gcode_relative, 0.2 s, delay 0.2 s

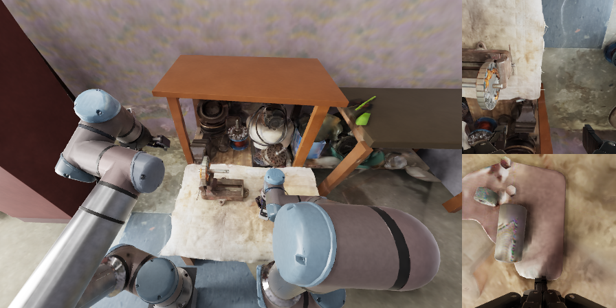R 330 -125 13, -1 3 -100, -75 -66 -1, 0. L 372 330 422, 49 2 -87, -3 100 1, 88. Camera -114 20 895, 70 3 -71, 4 -100 -1

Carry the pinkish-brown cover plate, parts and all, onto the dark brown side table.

T1 G91 G1 X0.8 Y-1.0 Z0.0 A0.0 B0.0 C0.4 S0.0
T2 G91 G1 X0.0 Y0.0 Z0.0 A0.0 B0.0 C0.0 S87.6
